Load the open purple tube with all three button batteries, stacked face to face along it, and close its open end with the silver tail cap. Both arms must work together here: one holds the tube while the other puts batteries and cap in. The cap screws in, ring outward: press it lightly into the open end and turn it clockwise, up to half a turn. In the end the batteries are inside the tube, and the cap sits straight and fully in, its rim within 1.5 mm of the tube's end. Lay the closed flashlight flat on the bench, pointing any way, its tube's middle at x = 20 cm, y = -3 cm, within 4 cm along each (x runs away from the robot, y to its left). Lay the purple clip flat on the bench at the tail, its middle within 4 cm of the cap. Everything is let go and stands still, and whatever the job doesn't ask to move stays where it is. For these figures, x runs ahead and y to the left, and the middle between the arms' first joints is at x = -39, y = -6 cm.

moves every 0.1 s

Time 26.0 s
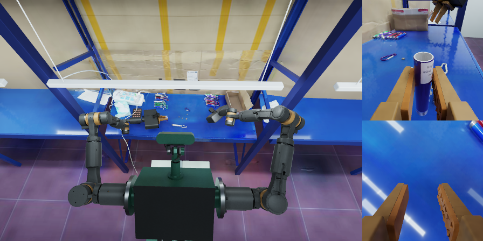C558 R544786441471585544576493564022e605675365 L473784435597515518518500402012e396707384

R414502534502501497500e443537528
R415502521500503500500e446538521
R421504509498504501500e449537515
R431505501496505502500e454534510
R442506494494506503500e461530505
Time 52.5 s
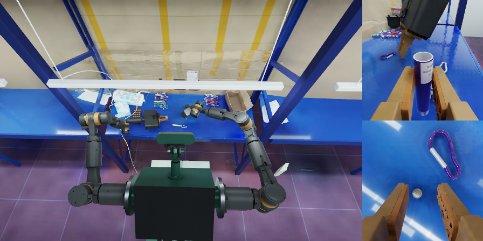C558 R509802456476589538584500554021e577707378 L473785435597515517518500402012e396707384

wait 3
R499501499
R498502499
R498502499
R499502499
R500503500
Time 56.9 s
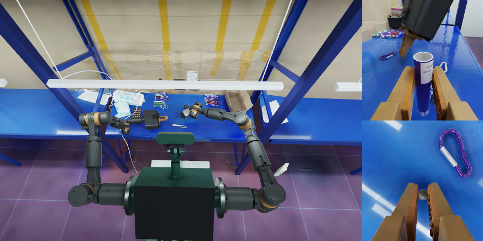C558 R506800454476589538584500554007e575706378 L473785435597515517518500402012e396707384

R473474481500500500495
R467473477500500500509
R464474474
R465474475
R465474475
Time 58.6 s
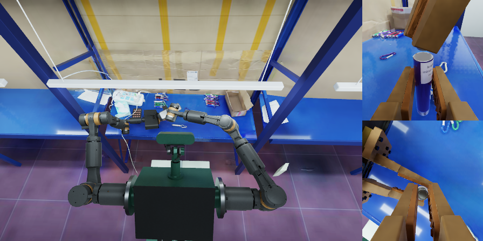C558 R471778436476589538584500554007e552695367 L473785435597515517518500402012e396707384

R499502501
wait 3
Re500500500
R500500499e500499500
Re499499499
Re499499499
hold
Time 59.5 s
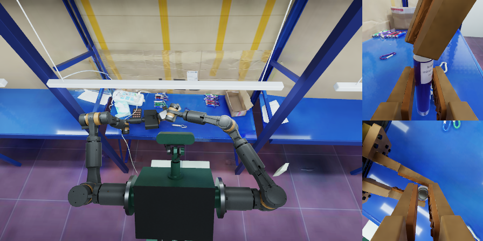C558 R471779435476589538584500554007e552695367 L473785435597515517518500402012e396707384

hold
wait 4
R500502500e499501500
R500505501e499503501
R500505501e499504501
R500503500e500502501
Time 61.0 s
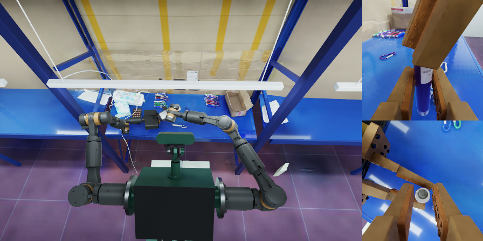C558 R471780436475589538584500554015e552696367 L473785435597515517518500402012e396707384

hold
hold
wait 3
R500497500
R500494500
R511487504
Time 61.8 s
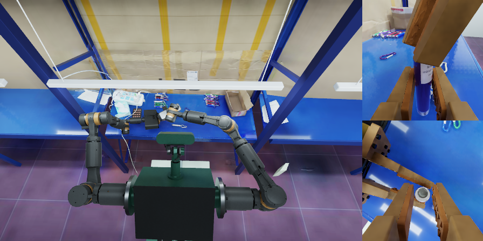C558 R472779435475589538584500554014e552695367 L473785435597515517518500402012e396707384

R521481507
R515487506e509485499
R504496501e499493497
hold
hold
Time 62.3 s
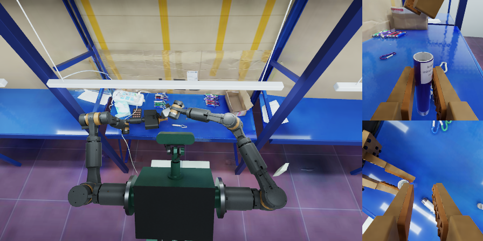C558 R476775437475589538584500554014e556690367 L473785435597515517518500402012e396707384

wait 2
R518514509497501498500e507510508
R559546525491504494500e524532522
R592574531485506490500e538549530
R580566519487504492500e531543522
R535532505494502497500e515519509
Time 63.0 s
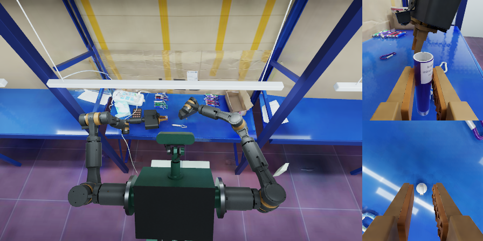C558 R507799445488597523587499550014e568706376 L473785435597515517518500402012e396707384

R507506501
hold
hold
hold
R498504499e499502500
R495510496e496506500
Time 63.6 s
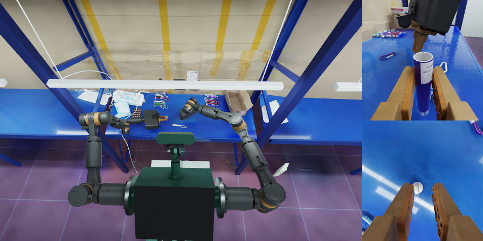C558 R507800445488597523587499549014e568707377 L473785435597515517518500402012e396707384

R494511495e495506500
R497506497e497503500
hold
hold
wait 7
R500500501500500500495
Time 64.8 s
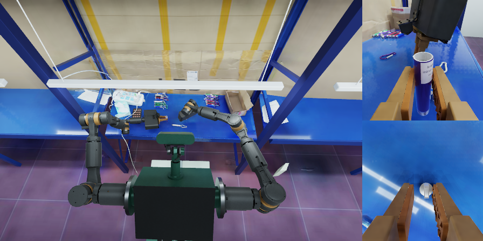C558 R506802444488597523587499549012e567708377 L473785435597515517518500402012e396707384

R500500501500500500495
R500500500500500500495
R500500500500500500495
hold
hold
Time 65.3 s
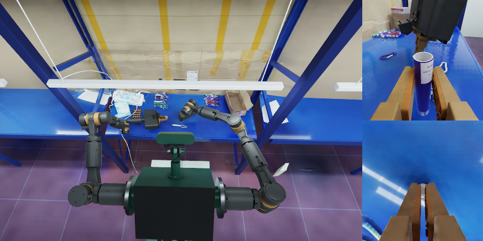C558 R506803444488597523587499549002e567708377 L473785435597515517518500402012e396707384

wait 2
R500497500
R500494500
R507478490
R514462479
R512473488
R504492498
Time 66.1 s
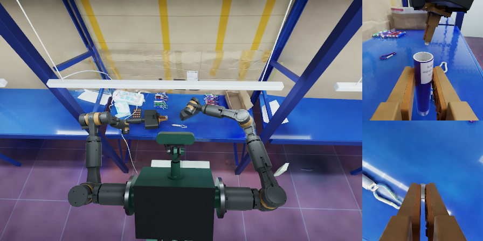C558 R509792439488597523587500550002e574697375 L473785435597515517518500402012e396707384

hold
hold
hold
R500499499500501500500e499498499
R500496495499505500500e497494497
R500493490498510500500e494488494
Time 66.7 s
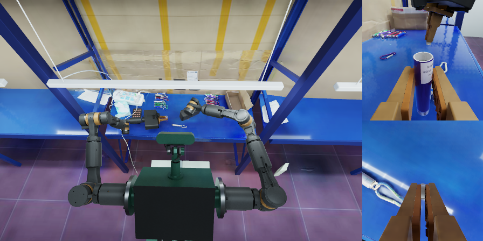C558 R509791437489597522590501544002e573695374 L473785435597515517518500402012e396707384

R500489486498514500500e491481491
R501486484498518499500e488477488
R504485482498521499500e486474485
R507484480498524499500e485471482
R512483481499527498500e485471479
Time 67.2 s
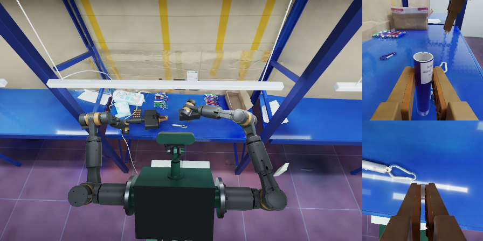C558 R511784427498598520600501506002e567683367 L473785435597515517518500402012e396707384

R515484482500528498500e484472478
R517484483501528498500e485473477
R519484485502528498500e486476477
R519486487503527498500e486479478
R518487490503524498500e488483480
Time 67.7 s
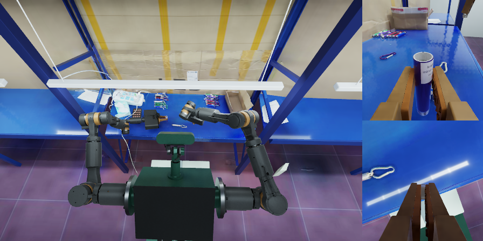C558 R520777418511598519589499454002e559670357 L473785435597515517518500402012e396707384

R515489492503520498500e490486483
R512491495503515499500e493490486
R507495497502509500500e496493491
R503497499501504500500e499497496
hold
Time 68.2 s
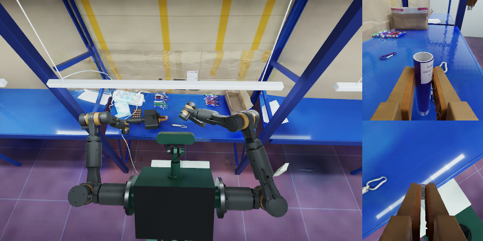C558 R524774416516597519579500438003e556666352 L473785435597515517518500402012e396707384

hold
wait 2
L507498501501500499490e504500500
L525493503503498498490e514499499
L548490502504495498490e527496498
L566489496504494498490e538495495
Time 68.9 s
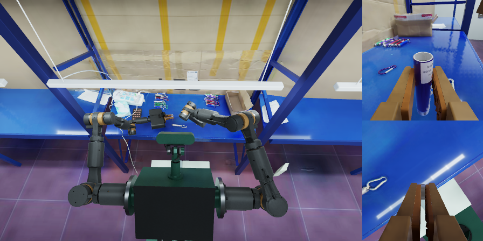C558 R524774416516597519578500438003e556666352 L487782436596511524524503403012e404707383

L575492487503495498490e545497493
L577497478500495499490e547498490
L572505469497495501490e545499488
L561510464496497502490e540499487
L546511466496498502490e531501489
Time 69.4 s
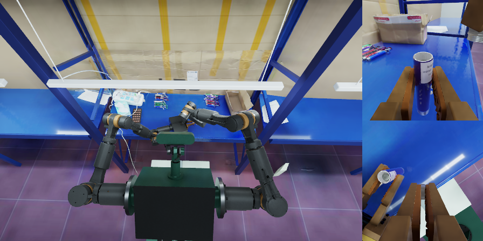C558 R524774416516597519578500438003e556666352 L521783422594513533533501406012e424706377

L527508477497499502490e519500493
L511503490e508500497
L503500498
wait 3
R501501501e501501501
R504503503e502502503
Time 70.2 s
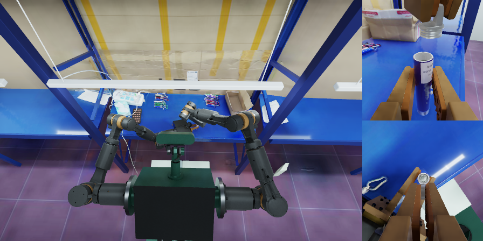C558 R524774416516597520579500438003e556666352 L526784417593515533533500406012e429705376

R504503504e502502503
R502502502e501501502
hold
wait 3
R500504501e499502501
R499510502e497505503
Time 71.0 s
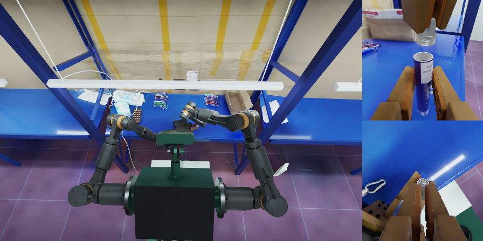C558 R525776417516597520578500438003e557667353 L526784418593515533533500406012e429705376

R499511502e497506503
R500506500e499503501
R500501500500499500506
hold
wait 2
R500500500500508500500
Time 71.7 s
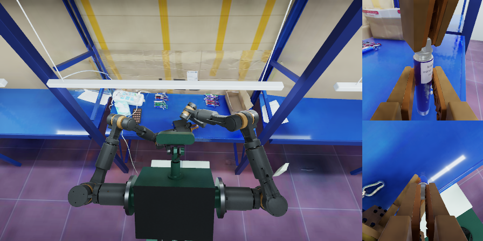C558 R525778418516597519577500436003e556669353 L526785418593515533534500406012e429705376

R501502500500516500500
R500504501500518500500
R500503501500518500500
R500501500500518500500
R500501500500518500500
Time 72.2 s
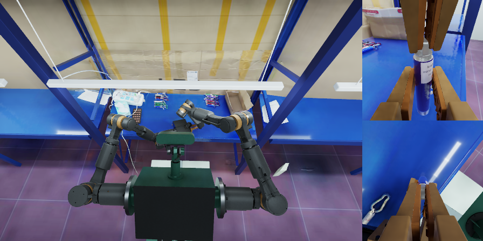C558 R525779418521597513551500414003e551674355 L526785418593516533534500406012e429705376

R500501500500518500500
R500501500500518499500
R500502500500518499500
R500502500500518500500
R500501500500518500500
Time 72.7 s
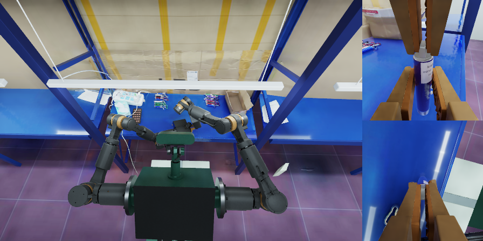C558 R525779417525597504519499402003e548680357 L526785418593516533533500406012e429705376

R500502500500518500500
R500502500500518500500
R500501500500518500500
R500502500500518500500e503511509
R500502501500517500500e504511509
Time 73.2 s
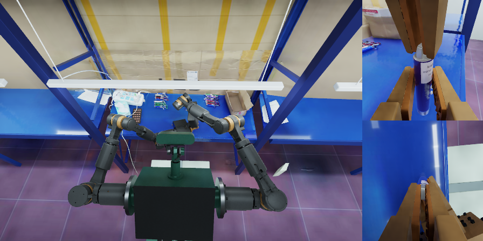C558 R525779417526597496488500401003e547686360 L526785418593516533533500406012e429705376

R499502500500518501500
R499501500500518500500
R500500500500518500500
R500501500500518500500
R500501500500510500500
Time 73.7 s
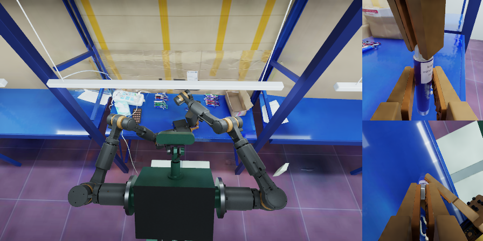C558 R525779417522597488455499411003e547692362 L526785418593516533533500406012e429706376

hold
hold
R500500500
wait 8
R500500500500500500514
R500500500500500500511
hold
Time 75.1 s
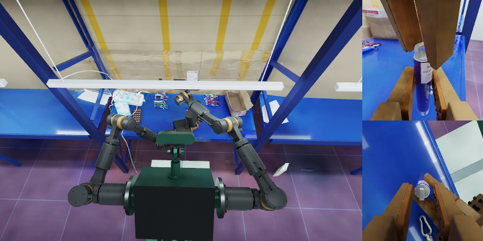C558 R525780417522597487453499412014e547692363 L526785418593516533533500406012e429705376

hold
hold
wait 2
R500495500
R500490501
R499481513500500500521
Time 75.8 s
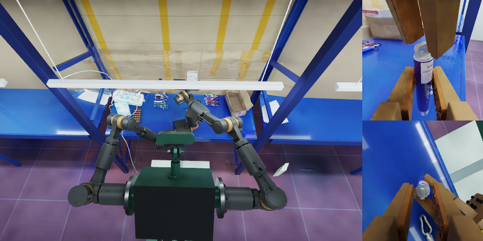C558 R525776418523597487453499412018e546693363 L526785418593516533533500406012e429705376

R497474524501499500521
R497485515500500501513
R497499502
hold
hold
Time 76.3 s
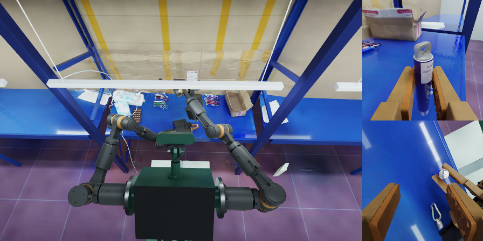C558 R525771424522597488453500412035e540705363 L526785418593516533533500406012e429705376

hold
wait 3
R501501501500499500500e501500500
R503503505500497500500e502500502
R507506510501494500500e505500504
R509509514501491500500e508500505
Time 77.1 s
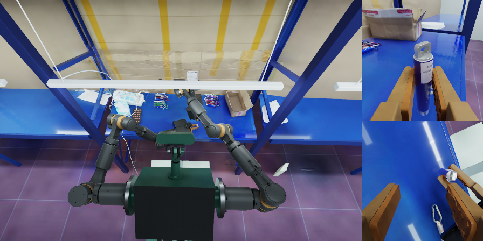C558 R527773426523597491460500408035e541705364 L526785418593516533533500406012e429705376

R513511518501488500500e510500507
R515513522502485500500e513499509
R516516525502482500500e515499510
R519515529502479500500e516501510
R518517530502477500500e518501511
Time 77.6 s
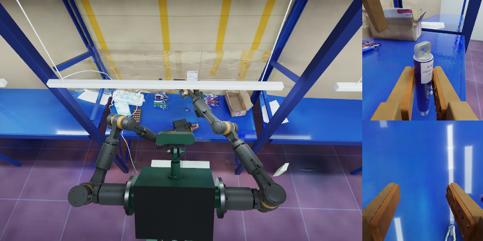C558 R534779438524597501489504401035e548705367 L526785418593516533533500406012e429705376

R517518530502475499500e520500511
R516517531503473499500e522499511
R513517532503471499500e523499511
R514514533504469498500e524500511
R507515530503467499500e525499510
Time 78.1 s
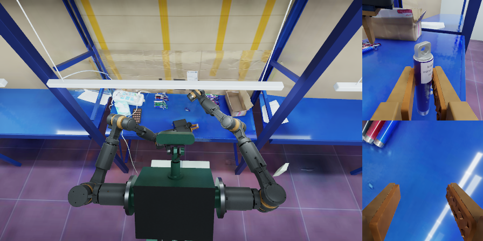C558 R543789457520596522548510413035e561705373 L526785418593516533533500406012e429705376

R506513529504466497500e526500510
R500509528506466498500e527499509
R496507525507466498500e527498508
R493504523507466497500e526500507
R489500520508466497500e526501506
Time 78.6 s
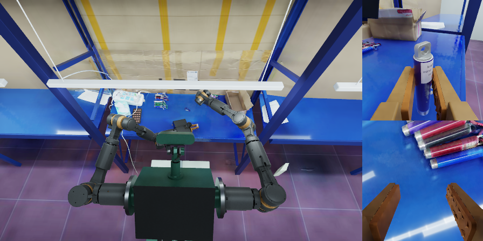C558 R541792472504591542592514463035e575704377 L526785418593516533533500406012e429705376

R486496518509468498500e526499505
R484493514510469498500e525499504
R482491511511471498500e524499503
R482489508511473498500e522499502
R482487506511475498500e520499502
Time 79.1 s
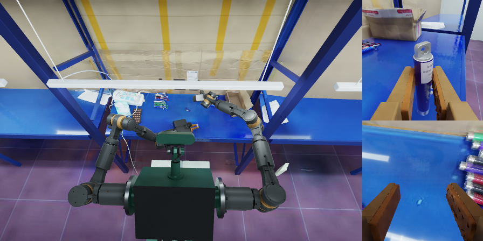C558 R531787479480581555597510521035e587704379 L526785418593516533533500406012e429705376

R483486504511478499500e519499501
R484486501510481499500e517499501
R487487500509484499500e514499500
R489489500507488499500e511500500
R493492499505492499500e508500500
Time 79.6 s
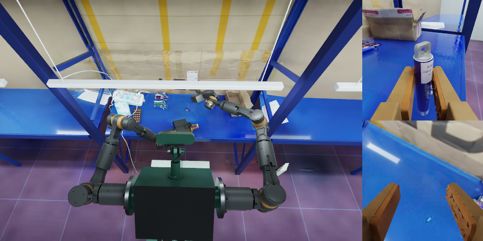C558 R524780480465572559586501550035e594703379 L526785418593516533533500406012e429705376

R496494499503495500500e505499500
R499498500e503499500
hold
hold
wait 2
L500501499e499501501
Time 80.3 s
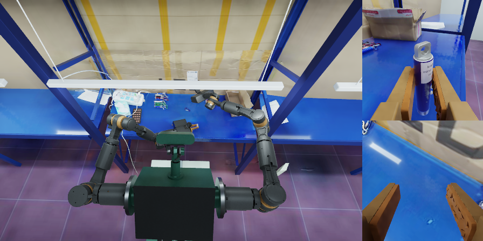C558 R523780480463571559585500553035e595703379 L526785418593516533533500406012e429705376

L503502499498501500490e499502501
L507503500495501500490e499502501
L509504500493500501490e499503501
L512505499492500501490e499503501
L515506499490500501490e499505501
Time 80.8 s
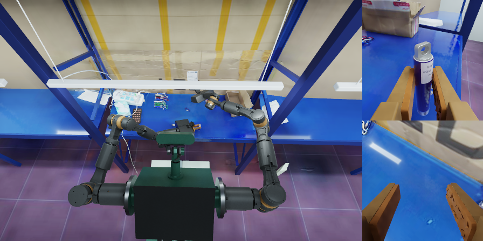C558 R523780480463571559585500553035e595703379 L531786417593521530533490406012e428706376

L516507499488500502490e498505501
L517506500487499502490e498506502
L517506502486498502490e497507502
L516506503485497502490e498507502
L515505505484496503490e497507502
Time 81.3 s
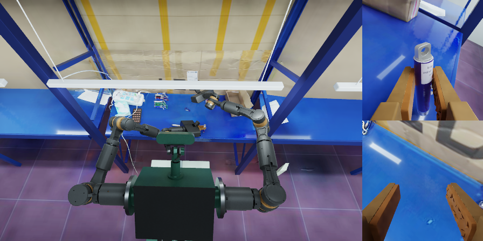C558 R523780480463571560585500553035e595703379 L539790418590534526537467413012e427709377

L513504506484494504490e496507502
L510503509483493504490e496508502
L507502511482491503490e496508502
L503501515482489504490e496509502
L499501515481488504490e496509502
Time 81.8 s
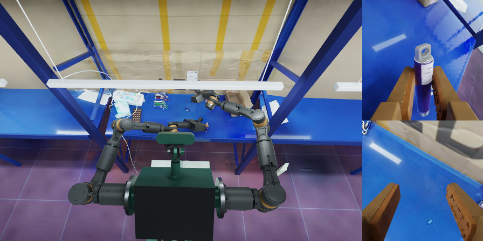C558 R523780480463571560585500553035e595703379 L543792424582551526554446436012e425713378

L494500519482486504490e495510502
L489501519481484504490e496510502
L484501520481482504490e495510502
L479501520481481505490e495511502
L475502520481480505490e495511502
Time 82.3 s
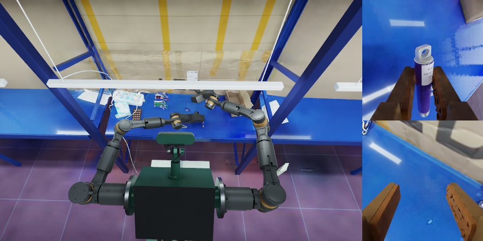C558 R523780480463571560585500553035e595703379 L534793435566569529575438479012e423718379

L471503518481479504490e496511501
L467504516481479504490e495510502
L463504514482478505490e495510501
L461506510482478505490e495510501
L461507507483478504490e495510501
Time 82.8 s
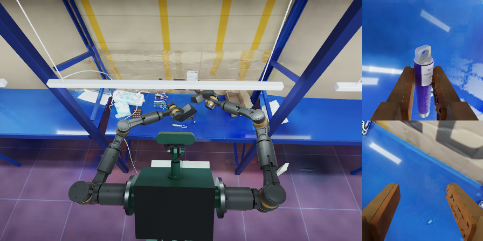C558 R523780480463571560585500553035e595703379 L515796442546585526579448533012e420724379

L460507505483478504490e495509501
L461507501484480505490e496509501
L463506499485481505490e496509500
L466506496486482504490e496508501
L469506495488484504490e495507501
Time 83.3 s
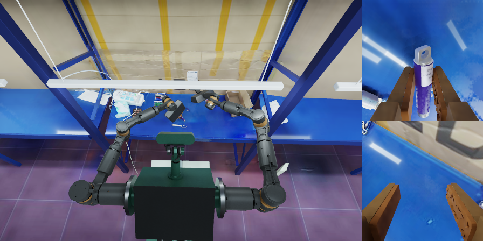C558 R523780480463571560585500553035e595703379 L495799443529595514564470571012e418728380

L472505494490487504490e496506501
L476504494491488503490e497505500
L482504495493491503490e498504500
L487503496495494502490e500503500
L492501498497496501490e499502500
